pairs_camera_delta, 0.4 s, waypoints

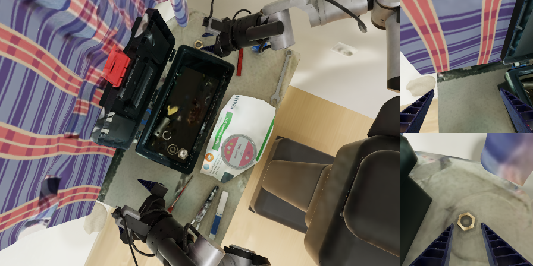R 12 -310 971, -76 -5 65, 12 -99 7, 43. L -192 175 775, -68 -40 62, 55 -83 7, 103. Camera 984, 0 -7 -100

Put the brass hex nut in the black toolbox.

R: position x=-11 y=+1 z=+20 rotation rx=+0.0 ry=+0.0 rz=-0.1 grip=+1
